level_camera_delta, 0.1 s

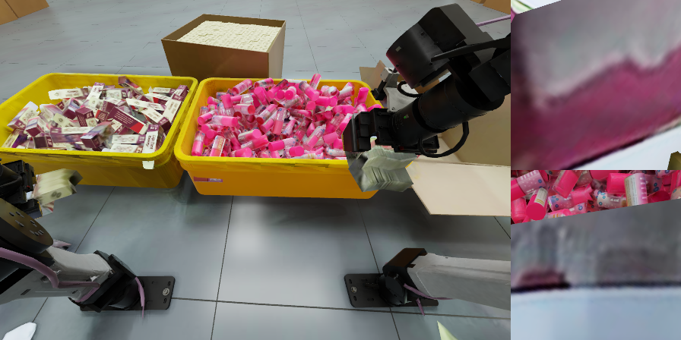R 231 280 294, -7 89 45, 100 7 1, 79. L -514 409 246, -22 96 17, -48 -26 84, 58. Camera 566, 0 77 64, 100 0 0

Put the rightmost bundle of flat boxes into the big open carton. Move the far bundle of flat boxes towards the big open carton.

R518476516507506503459 L527489507504510504463
